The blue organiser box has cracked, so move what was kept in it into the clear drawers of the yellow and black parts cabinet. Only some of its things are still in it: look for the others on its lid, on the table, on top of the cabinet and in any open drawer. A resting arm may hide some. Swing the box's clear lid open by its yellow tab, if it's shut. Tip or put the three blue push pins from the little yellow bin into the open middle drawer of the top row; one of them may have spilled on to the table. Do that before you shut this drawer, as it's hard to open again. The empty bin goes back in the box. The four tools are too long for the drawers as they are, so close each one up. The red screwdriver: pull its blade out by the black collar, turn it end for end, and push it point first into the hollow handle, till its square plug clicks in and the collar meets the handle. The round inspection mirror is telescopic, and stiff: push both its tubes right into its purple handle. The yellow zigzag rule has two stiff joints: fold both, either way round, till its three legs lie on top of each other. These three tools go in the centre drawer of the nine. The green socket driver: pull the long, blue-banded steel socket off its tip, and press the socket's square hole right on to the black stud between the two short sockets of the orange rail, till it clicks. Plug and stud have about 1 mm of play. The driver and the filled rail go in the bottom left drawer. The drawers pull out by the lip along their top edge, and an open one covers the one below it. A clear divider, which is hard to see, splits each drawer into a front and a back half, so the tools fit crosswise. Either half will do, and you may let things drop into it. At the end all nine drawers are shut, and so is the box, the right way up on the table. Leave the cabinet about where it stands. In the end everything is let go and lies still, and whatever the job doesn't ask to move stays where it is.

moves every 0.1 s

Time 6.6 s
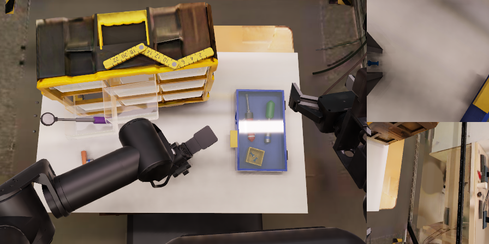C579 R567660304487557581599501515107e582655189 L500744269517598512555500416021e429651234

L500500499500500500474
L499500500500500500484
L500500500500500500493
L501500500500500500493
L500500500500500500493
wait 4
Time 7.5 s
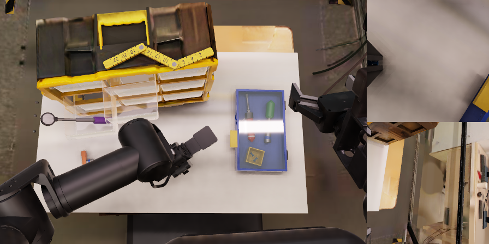C579 R567660304487557581599501515107e583655188 L500744268517598512555500416007e429651234

R494506496499497496460 L500493500
R489511491499494491460 L500486500
R476524481497487482460 L499470501
R466534473496482476460 L498459501500501500493
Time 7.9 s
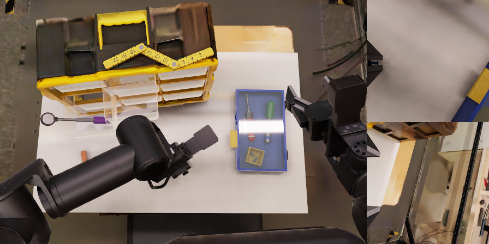C579 R562665300490560579595483525061e593651187 L500736267517598511554500416007e427650234

R460541469496479474461e559478510 L493448500499507501493
R462544468496479473472e548483525 L487443498498512502493
R467548471498481474487 L484440500499515503493e481472537
R470549474501482475500 L483439500499516503493e477456554
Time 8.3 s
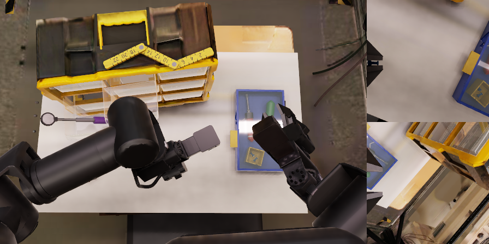C579 R549683288494565576573450548028e609646195 L496714263516599503540496408007e422643241

R475554474503484476500 L477438502499518505493e478444559
R478556476505485476500 L476437505500518505493
R479558476505485477500 L477440503500517505493
R479557476505485477500 L479440501499517504493
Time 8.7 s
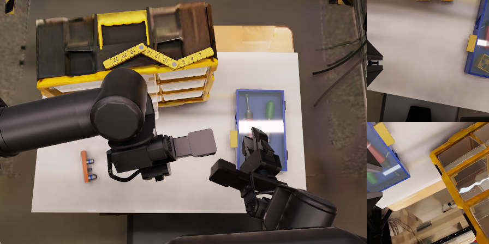C579 R542705279500559581541426554028e608648204 L487690261510599494516493402007e415621260

R481555478505486478500 L479441501499517504493
R482554479505487479500 L479440501500517504493
R486544483505489482500 L480448506501519504493
R487536486504491485500 L482456513502521503493
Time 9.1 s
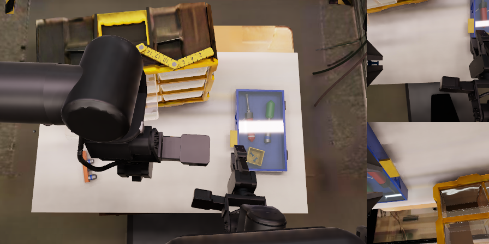C579 R536724271501552585510415552028e598653208 L480669260504599489492489401007e412595269

R492523492503494490500 L485467524504526502493e484435493
R495514494501496494500 L485473531504531501493e480425482
R498506498501498497500 L484483543505539501493e479424476
R498502500 L480491554506547502493e481433473
